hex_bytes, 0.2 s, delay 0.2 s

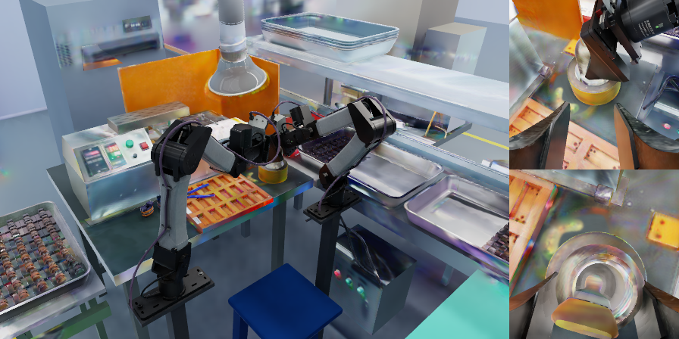R 71 737 1307, -72 54 44, 53 2 85, 65. L 20 647 1178, 39 16 91, 91 8 -40, 43. Camera 828, 0 52 85, 100 0 0

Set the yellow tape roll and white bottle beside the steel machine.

7FF7FC7FB800800800B6B8008008008008008007F3
